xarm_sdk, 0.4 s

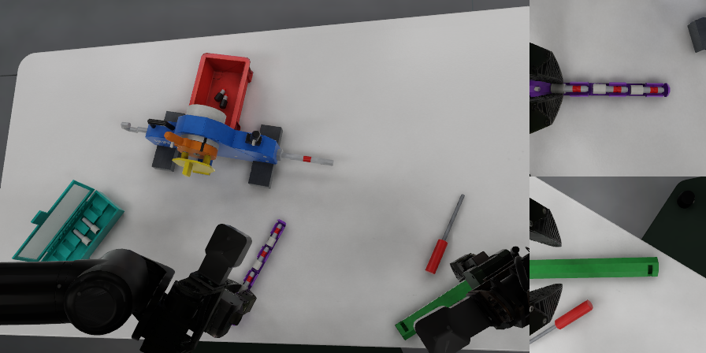R 324 -367 57, -3 5 -100, 83 55 0, 46. L 307 7 21, 16 -8 -98, -45 -89 0, 11. Camera 308 -204 862, 23 20 -95, 5 -98 -20
right.set_servo_cartesian([323.9, -367.1, 56.7, -180.0, -3.2, 123.5])
right.set_gripper_position(406)
left.set_servo_cartesian([306.8, 6.6, 20.8, 179.8, -10.2, -26.9])
left.set_gripper_position(100)

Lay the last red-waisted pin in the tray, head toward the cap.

right.set_servo_cartesian([324.0, -367.1, 56.8, -180.0, -3.2, 123.5])
right.set_gripper_position(411)
left.set_servo_cartesian([305.6, 5.8, 18.8, 180.1, -10.0, -27.2])
left.set_gripper_position(234)
